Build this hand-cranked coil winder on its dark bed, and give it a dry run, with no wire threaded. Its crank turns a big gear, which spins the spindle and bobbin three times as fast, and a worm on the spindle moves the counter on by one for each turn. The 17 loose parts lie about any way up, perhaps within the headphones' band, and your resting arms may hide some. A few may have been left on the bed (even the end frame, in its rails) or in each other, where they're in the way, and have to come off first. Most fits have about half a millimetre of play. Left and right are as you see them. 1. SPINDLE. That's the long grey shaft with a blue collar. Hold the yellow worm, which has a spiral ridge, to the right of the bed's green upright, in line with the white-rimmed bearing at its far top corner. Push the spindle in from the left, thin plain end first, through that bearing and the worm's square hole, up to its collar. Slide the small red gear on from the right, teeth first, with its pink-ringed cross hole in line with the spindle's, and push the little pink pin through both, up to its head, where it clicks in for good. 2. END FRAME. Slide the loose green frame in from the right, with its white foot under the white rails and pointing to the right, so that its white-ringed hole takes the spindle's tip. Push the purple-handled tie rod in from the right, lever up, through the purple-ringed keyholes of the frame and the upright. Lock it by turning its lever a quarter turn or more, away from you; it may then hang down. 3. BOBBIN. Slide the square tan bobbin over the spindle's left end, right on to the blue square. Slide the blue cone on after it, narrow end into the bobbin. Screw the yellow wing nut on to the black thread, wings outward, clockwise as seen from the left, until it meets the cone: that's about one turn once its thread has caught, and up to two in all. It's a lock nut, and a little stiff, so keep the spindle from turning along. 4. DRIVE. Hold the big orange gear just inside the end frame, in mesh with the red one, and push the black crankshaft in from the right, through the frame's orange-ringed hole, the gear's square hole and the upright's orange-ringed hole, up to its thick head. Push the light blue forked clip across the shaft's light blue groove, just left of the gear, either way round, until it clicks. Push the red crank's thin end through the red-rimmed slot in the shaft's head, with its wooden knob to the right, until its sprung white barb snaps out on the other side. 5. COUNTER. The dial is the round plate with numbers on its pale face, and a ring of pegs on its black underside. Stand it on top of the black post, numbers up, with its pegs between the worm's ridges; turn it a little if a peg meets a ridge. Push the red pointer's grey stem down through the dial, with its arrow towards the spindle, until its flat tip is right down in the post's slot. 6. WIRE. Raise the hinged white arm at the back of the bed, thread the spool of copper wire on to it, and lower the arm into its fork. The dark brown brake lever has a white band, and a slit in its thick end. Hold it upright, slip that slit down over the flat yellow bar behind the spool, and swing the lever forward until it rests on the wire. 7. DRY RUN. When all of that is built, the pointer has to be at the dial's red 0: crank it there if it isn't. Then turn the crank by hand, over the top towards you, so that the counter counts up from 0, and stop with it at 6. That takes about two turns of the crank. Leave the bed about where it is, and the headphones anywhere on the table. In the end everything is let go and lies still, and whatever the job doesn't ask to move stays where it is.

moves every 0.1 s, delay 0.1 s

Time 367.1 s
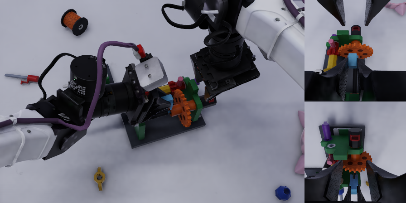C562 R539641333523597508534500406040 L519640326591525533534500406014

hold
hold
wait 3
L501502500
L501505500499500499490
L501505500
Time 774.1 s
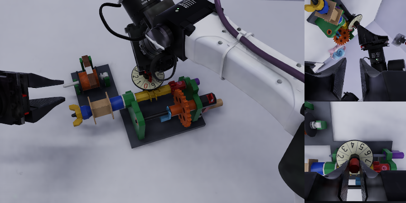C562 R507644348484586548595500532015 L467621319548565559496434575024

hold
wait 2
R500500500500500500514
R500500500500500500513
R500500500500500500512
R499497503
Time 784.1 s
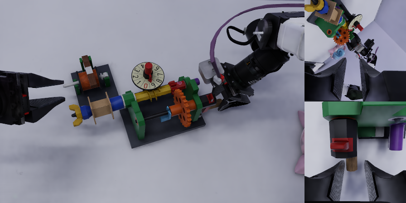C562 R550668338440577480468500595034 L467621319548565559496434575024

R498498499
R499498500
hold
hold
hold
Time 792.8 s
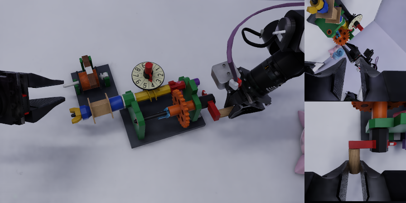C562 R552656326438576478470503595018 L467621319548565559496434575024

R498530516504498499490
R495532522503498499490
R492530531503498499490
R489523538504498499490
R489511540504498498490
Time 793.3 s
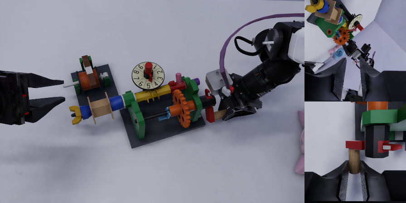C562 R551665330438575478469502595018 L467621319548565559496434575024

R488502541504499498490
R489491538504499499490
R490482534504499499490
R492475525503499499490
R494471517
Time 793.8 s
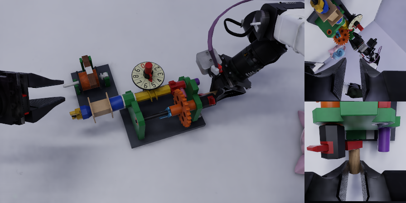C562 R547664343438576480469499595018 L467621319548565559496434575024

R497470506
R499470498
R502473490498499498490
R504473485
R504477486
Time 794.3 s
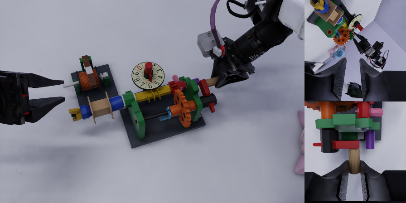C562 R546655346438576480469499595018 L467621319548565559496434575024

R504480487
R504486489
R503493493
R503496495
R503496495
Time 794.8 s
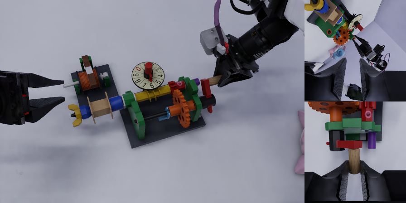C562 R547650344438576481469499595018 L467621319548565559496434575024

R503496495
R503497495
R503498497
R502501499
R501503501
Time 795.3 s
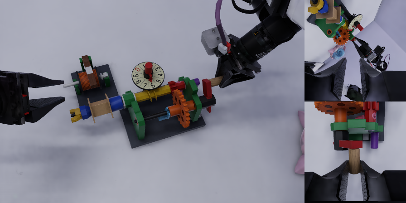C562 R547648342438576480469500595018 L467621319548565559496434575024

R501503502
R501503502
R501503502
R501503502
R501503502
R501503502
R500502502
R500502502
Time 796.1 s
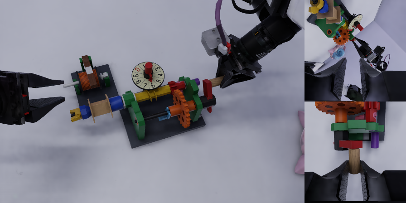C562 R547648342439576480468500595018 L467621319548565559496434575024

R500502502
R500502502
R500502502
R500502502
R500502502
R500502502
R500502502501500500519
R500502502501500500519
R500502502501500500517
R498501502
R498500502
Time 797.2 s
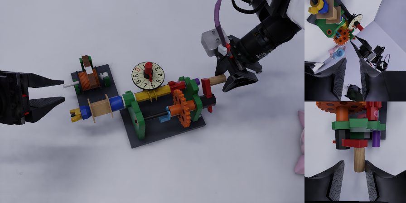C562 R548649342440577479468501595036 L467621319548565559496434575024

R498500502
R498500502
R498500502
R498500502
R498500501
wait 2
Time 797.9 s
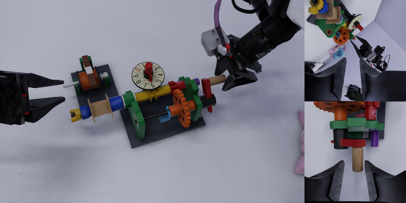C562 R548649342440578480468499595036 L467621319548565559496434575024

R498499498
R499499498
R499499499
R498498499
R499498500
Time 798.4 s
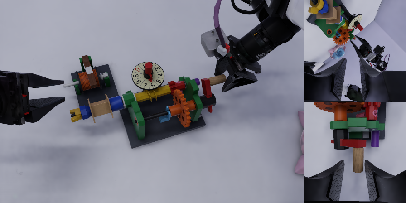C562 R548649342440577480468500595036 L467621319548565559496434575024

R499498500
hold
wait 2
R500486500
R500472499
R500461499
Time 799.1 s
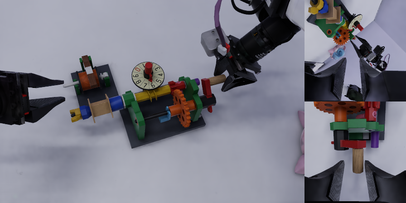C562 R547649342439577480468500595036 L467621319548565559496434575024

R500455500
R501469496
R501483493496500499500
R501496493495500499500
R501499496496500499500
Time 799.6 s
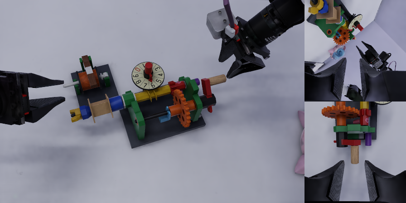C562 R547637343439577482468497595036 L467621319548565559496434575024

hold
hold
hold
R501500498
R501500496
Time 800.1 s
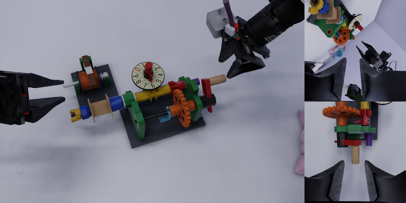C562 R547637343439577481468498595036 L467621319548565559496434575024

R501499496
R501499495
R501499496
R501500495
R501500495
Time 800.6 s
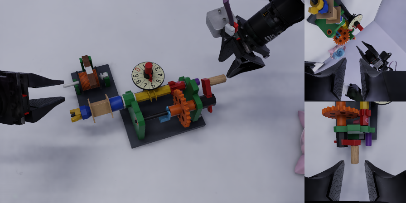C562 R547636343439577481468498595036 L467621319548565559496434575024

R502500495
R502500495
R502500495
R501500495
R502500495
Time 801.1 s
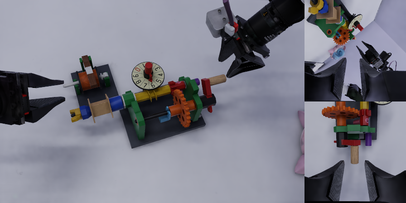C562 R547636343439577481468498595036 L467621319548565559496434575024

R501500495
R501500495
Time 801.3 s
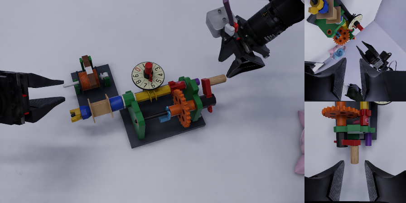C562 R547636343439577481468498595036 L467621319548565559496434575024

done
